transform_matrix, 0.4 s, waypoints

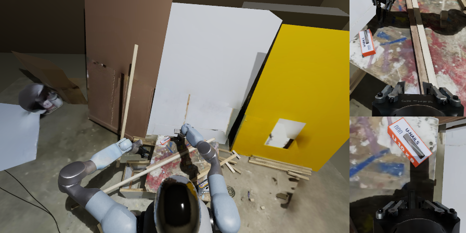R 718 -52 13, 22 24 -95, 97 -8 21, 18. L 505 197 132, 13 -48 -87, -96 -26 0, 36. Camera -49 10 1250, 66 -3 -75, -5 -100 0
right matrix: 0.029 0.974 0.223 0.718 0.968 -0.083 0.236 -0.052 0.249 0.209 -0.946 0.013; gripper: 0.018
left matrix: 0.229 -0.964 0.133 0.505 -0.837 -0.264 -0.479 0.197 0.497 -0.002 -0.868 0.132; gripper: 0.036

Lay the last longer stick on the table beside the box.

right matrix: 0.031 0.974 0.224 0.716 0.969 -0.084 0.233 -0.057 0.246 0.210 -0.946 0.040
left matrix: 0.229 -0.964 0.133 0.505 -0.837 -0.264 -0.478 0.197 0.496 -0.002 -0.868 0.132; gripper: 0.037
